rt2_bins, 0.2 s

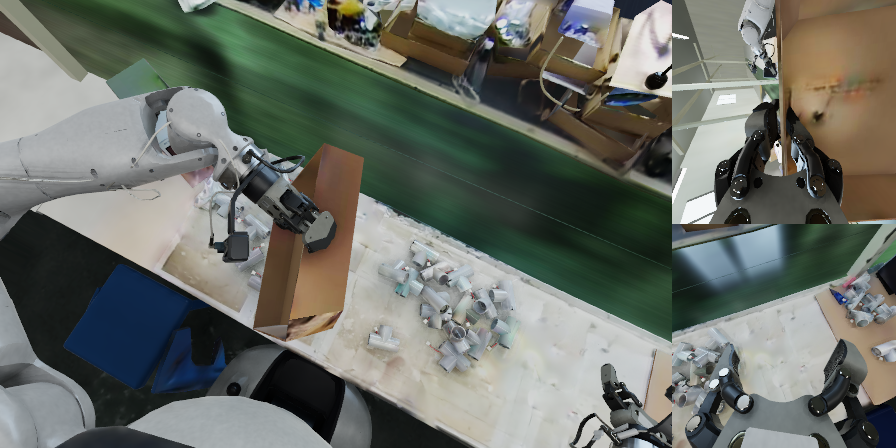R 398 -557 207, 75 -29 -59, -36 -93 1, 121. L 359 72 394, -19 -90 -38, -8 41 -91, 6. Camera 245 -6 916, 27 13 -95, 44 -90 0

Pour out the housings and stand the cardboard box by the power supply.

0 128 128 128 128 128 128 0 123 143 125 137 131 121 255
